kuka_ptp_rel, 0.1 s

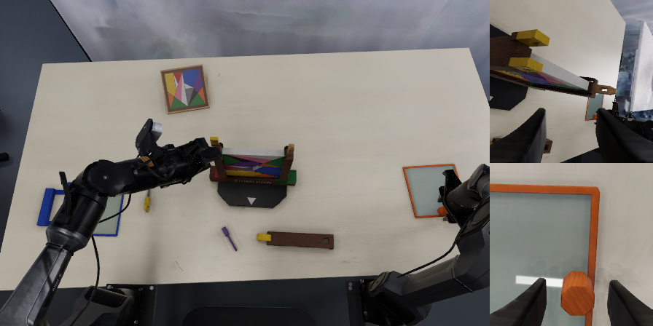R joints -41 107 -51 -11 36 54, 211 -521 27, -1 -13 -99, -100 -3 1, 43. L joints -13 71 -53 -54 46 -10, 271 77 279, 41 -69 -59, 16 -59 79, 34. Camera 7 6 907, 37 0 -93, -3 -100 -1

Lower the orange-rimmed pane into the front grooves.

R: PTP_REL {A1 0.00, A2 0.13, A3 0.03, A4 -0.04, A5 -0.15, A6 0.05}
R: GRIP(44.5)
L: GRIP(34.8)
